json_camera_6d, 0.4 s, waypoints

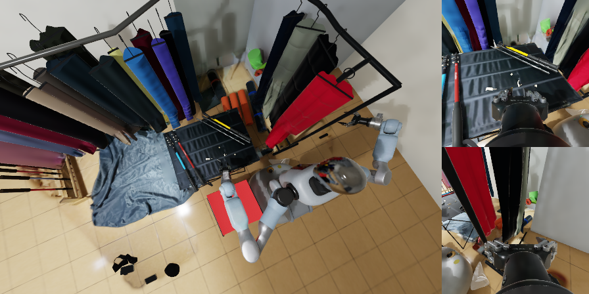R 961 -240 1285, -64 -33 69, 59 -79 18, 104. L 29 125 1280, -5 -49 87, 100 -8 1, 34. Camera 1412, 0 -23 -97
{"right": {"position": [0.961, -0.240, 1.285], "rotation": [-0.482, -0.521, -0.704, 0.593, -0.786, 0.176], "gripper": 0.104}, "left": {"position": [0.029, 0.125, 1.280], "rotation": [-0.065, -0.867, -0.494, 0.997, -0.079, 0.007], "gripper": 0.034}}

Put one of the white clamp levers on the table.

{"right": {"position": [0.961, -0.240, 1.285], "rotation": [-0.482, -0.521, -0.704, 0.593, -0.786, 0.176], "gripper": 0.104}, "left": {"position": [0.030, 0.061, 1.420], "rotation": [-0.072, -0.937, -0.342, 0.996, -0.084, 0.020], "gripper": 0.033}}
